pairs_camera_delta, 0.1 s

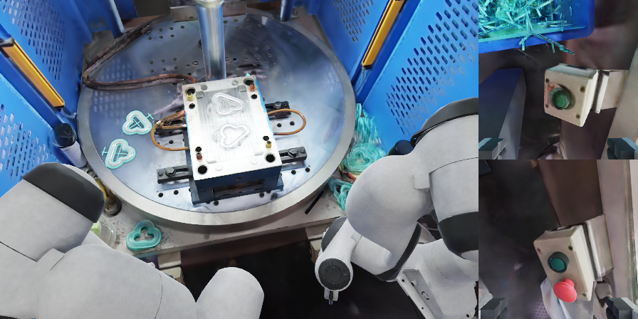R 290 315 932, 28 21 94, 12 -98 18, 78. L -231 407 897, 30 18 94, -24 -94 26, 78. Camera 919, 0 -48 -88

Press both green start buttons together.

R: position x=+14 y=-4 z=-13 rotation rx=+0.6 ry=+1.5 rz=-1.2 grip=-1 | L: position x=+7 y=-1 z=-14 rotation rx=-0.1 ry=+0.5 rz=+0.7 grip=-1
